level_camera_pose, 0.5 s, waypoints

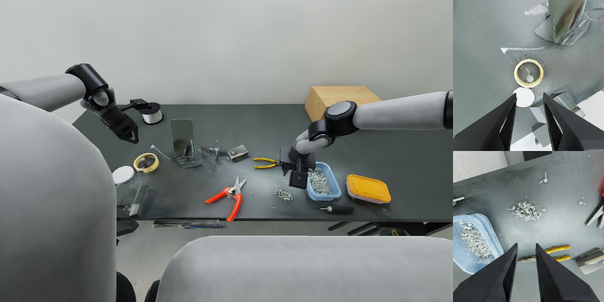R 210 480 348, -2 100 1, -97 -2 26, 28. L -340 408 456, 11 98 13, 76 0 -65, 41. Base. Camera 561, -1 72 69, 100 1 0
R553620337498600501403498526028 L415602364511598513576500435041 B500500500

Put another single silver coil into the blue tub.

R525622331499600501401499487029 L415602364511598514576500435043
